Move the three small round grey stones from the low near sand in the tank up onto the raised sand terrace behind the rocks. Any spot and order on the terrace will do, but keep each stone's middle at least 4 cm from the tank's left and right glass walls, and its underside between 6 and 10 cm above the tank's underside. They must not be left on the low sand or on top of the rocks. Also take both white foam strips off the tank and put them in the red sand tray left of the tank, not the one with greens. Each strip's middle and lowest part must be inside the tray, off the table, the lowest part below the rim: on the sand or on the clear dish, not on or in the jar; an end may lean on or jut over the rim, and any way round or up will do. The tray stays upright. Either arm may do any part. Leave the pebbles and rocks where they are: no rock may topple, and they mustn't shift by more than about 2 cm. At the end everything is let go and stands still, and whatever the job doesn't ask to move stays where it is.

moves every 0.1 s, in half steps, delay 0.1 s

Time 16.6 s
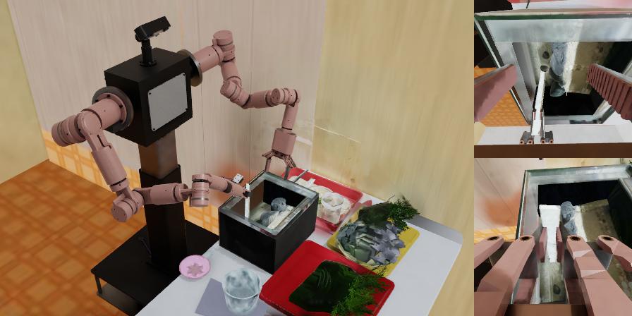C535 R511794613549565558575502434010e411767572 L536792633481595476579501439081e506734691

R507492503498502501490
R498488489
R499482484492508510490
R502476482485514517490
R504476481479518519490
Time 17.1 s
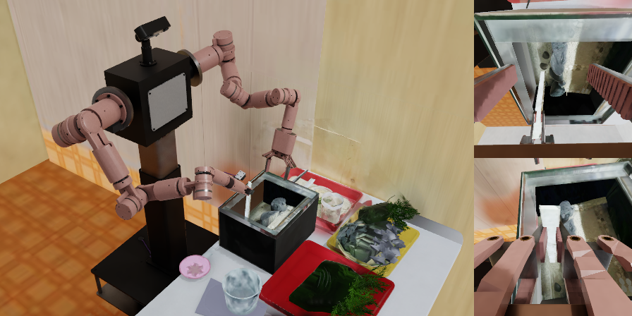C535 R512792612548570553572503430010e415764573 L536792633481595476579501439081e506734691

R501484480475522524490
R489490469478516517490
R476498458484510508490
R472506459491504501490e485514488
R474506469e475524488
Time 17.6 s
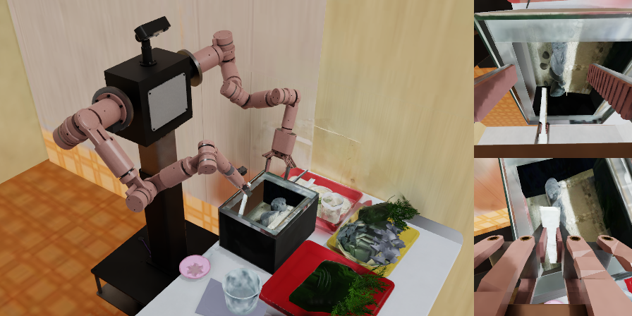C535 R508789605542585533562500422010e422757572 L536792633481595476579501439081e506734691

R484506484
R497502495
hold
hold
R499500498502500499490
R498502497503500498490
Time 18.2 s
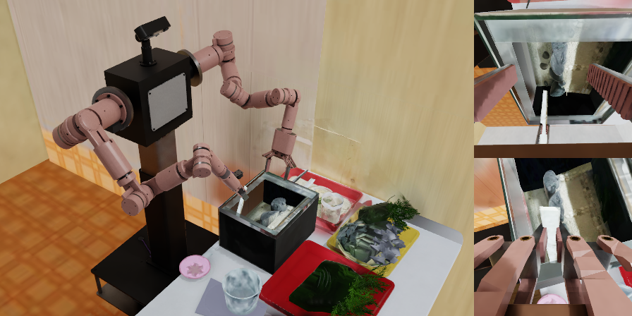C535 R506790602542585532562499422010e419760570 L536792633481595476579501439081e506734691

R492506496504498495490
R488508493505496494490
R482514488509494492490
R481516486509494489490
R481516486508494490490
